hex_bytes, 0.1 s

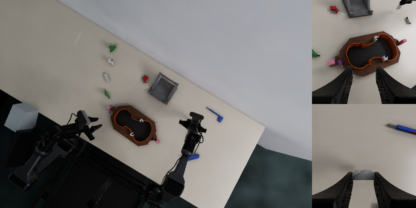R 221 1230 -7, 18 92 35, 94 -5 -35, 33. L -319 1061 -12, 65 73 21, 54 -25 -80, 38. Camera 1314, -1 100 8, 100 1 0

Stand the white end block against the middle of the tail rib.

7E879A7E28327F4793FFF8008008008008008009ED
